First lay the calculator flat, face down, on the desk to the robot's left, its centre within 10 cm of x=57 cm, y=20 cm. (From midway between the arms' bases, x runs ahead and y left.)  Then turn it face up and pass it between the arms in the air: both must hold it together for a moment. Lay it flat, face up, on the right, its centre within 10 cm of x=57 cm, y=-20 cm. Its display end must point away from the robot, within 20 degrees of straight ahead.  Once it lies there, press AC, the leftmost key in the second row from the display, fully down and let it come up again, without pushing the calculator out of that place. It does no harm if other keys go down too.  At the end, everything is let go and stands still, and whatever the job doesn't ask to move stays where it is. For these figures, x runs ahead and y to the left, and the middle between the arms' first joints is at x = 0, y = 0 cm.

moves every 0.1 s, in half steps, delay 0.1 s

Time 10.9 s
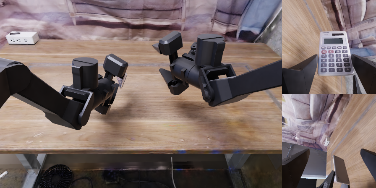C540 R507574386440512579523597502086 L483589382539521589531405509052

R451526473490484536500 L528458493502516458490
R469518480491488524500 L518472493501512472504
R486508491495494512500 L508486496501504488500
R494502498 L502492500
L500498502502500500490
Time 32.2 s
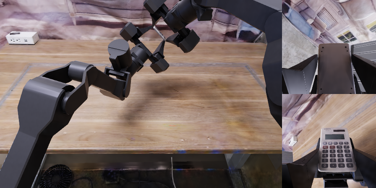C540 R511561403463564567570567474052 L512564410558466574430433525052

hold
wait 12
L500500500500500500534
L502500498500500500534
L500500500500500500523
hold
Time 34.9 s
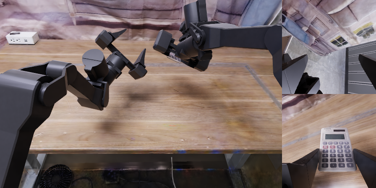C540 R527587406480562576593537494052 L491568407551466579428433518086

R567610476513492453490 L486502505
R566604469510494456490 L494500502
R551588475505496472490
R539576482503498484490
R522550491502498494490
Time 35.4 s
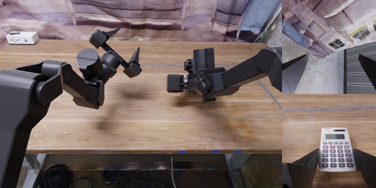C540 R542610401495559581600504503052 L488568408549466581427433516086

R512530497
R504514500
R500506498
hold
hold
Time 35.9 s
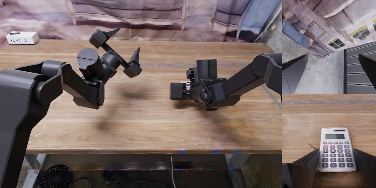C540 R546618399496558581600502503052 L488568408549466580427433516086

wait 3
R500504500
R500508500
R498508500
R500508500
R498506500
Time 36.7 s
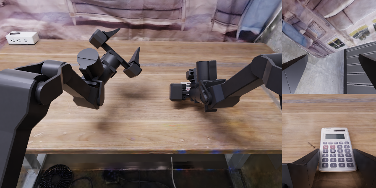C540 R545619399496558581600502503052 L488568408549466580427433516086

R500508500
R500510500
R500508500
R498508500
R500508500
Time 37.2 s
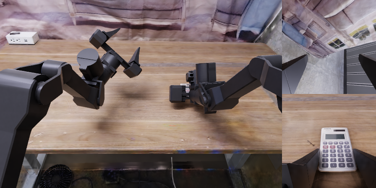C540 R545620399496558581600502503052 L488568408549466580427433516086

R500510500
R498506500
R500508500
R500500500
hold
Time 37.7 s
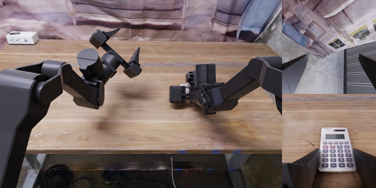C540 R545621400496557582600502503052 L488568408549466580427433516086

hold
hold
R500504500
R500500500
R500494500
R500496500502500500514
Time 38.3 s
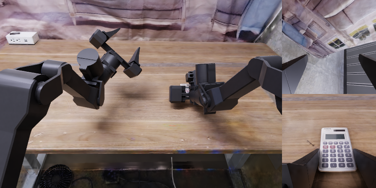C540 R545621400496558581600502503052 L488568408549466580427433516086

R500496500502500500509
R500498500500500500520
R500496500500500500510
R500488502500500500510
R500486504
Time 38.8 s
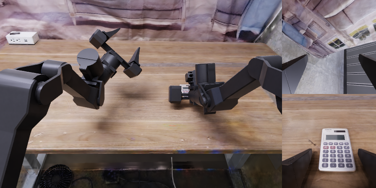C540 R545621399495558581600503504078 L488568408549466580427433516086

R487482511484500499500
R477478519470500496500
R475480515468498496500
R480484507474498497500
R490492501486500497500
